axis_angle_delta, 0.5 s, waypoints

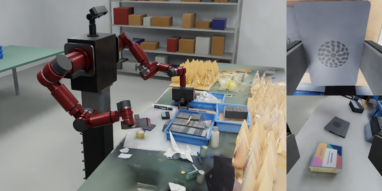R 368 -154 93, -11 88 -46, 95 22 20, 75. L 521 318 40, 7 1 -100, -99 -9 -7, 53. Camera 945 -1676 869, -32 88 -34, 94 34 0

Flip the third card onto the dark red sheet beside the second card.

right position: 0.0 -2.6 -0.5; rotation: -0.16 0.90 -0.41 12.6; gripper: 7.4
left position: -0.1 0.0 -1.1; gripper: 6.8
